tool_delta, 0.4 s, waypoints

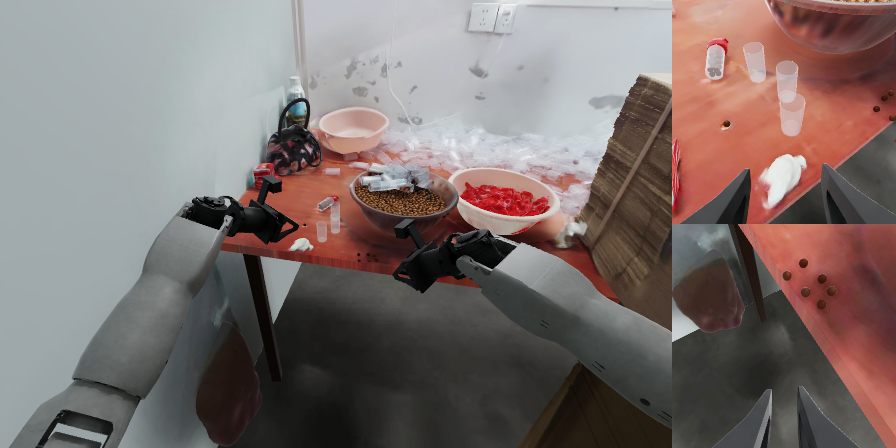R 137 524 544, -52 70 50, 69 0 72, 16. L -121 466 659, 65 50 58, 66 1 -75, 44. Base. Camera 563, -1 58 81, 100 1 0

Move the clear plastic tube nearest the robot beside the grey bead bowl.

R530522498504496497501 L502500500500500500502 B500500500
